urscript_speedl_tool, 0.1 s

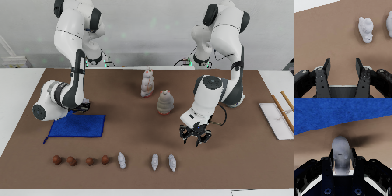R -364 854 581, 23 74 63, -94 0 34, 35. L 224 765 301, -5 96 -29, -97 2 24, 53. Camera 875, 1 80 60, 100 -2 0

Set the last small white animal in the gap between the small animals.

speedl(in_tool([-0.002, -0.001, 0.006, 0.00, 0.00, 0.00]), a=5) # right
rq_move(254) # right
speedl(in_tool([-0.094, -0.063, -0.037, -0.07, -0.04, 0.24]), a=5) # left
rq_move(82) # left
